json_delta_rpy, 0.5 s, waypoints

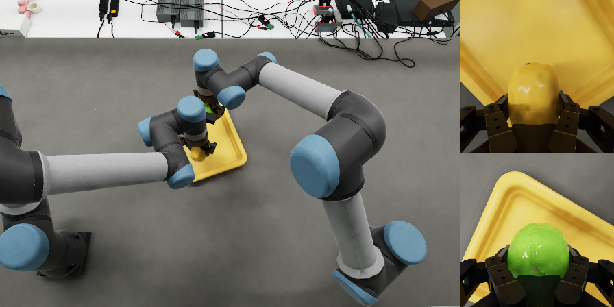R 516 32 96, 0 0 -100, -67 -75 0, 62. L 352 71 85, 0 1 -100, -31 -95 -1, 51. Camera -76 -22 1027, 40 -2 -91, -2 -100 2

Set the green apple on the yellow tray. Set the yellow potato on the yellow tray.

{"right": {"position": {"x": 1.6, "y": 1.3, "z": -32.6}, "rotation": {"roll": 0.1, "pitch": -0.1, "yaw": 0.0}, "grip": 0.27}, "left": {"position": {"x": 0.3, "y": -1.1, "z": -31.2}, "rotation": {"roll": -0.5, "pitch": 0.0, "yaw": 0.0}, "grip": 0.13}}
